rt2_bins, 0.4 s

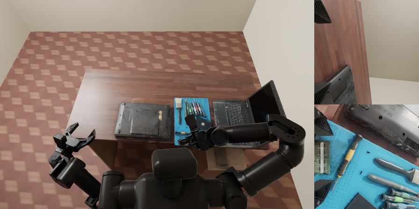R 331 -125 18, 37 14 -92, 36 -93 0, 82. L 378 438 122, 90 -36 -25, -38 -93 -1, 103. Camera -91 44 1098, 52 0 -85, -1 -100 -1

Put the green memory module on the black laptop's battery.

0 127 128 122 128 128 128 53 128 128 128 128 128 128 0
